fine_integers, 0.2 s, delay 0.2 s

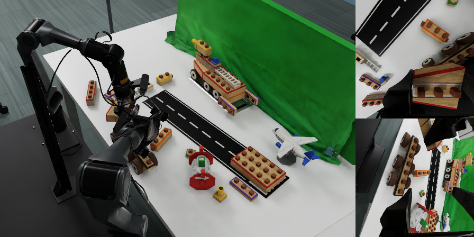R 212 -72 154, 43 47 -77, 75 28 60, 98. L 215 103 122, 9 -8 -99, -59 -81 1, 95. Camera -192 -832 994, 41 62 -67, 84 -55 0
21154,-7228,15430,14975,24122,10169,9801,21533,10318,12238,29413,-9551,1746,9515

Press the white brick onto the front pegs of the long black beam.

20823,-7361,15500,14626,24166,10266,9830,20550,6487,11336,31130,-424,2395,5405
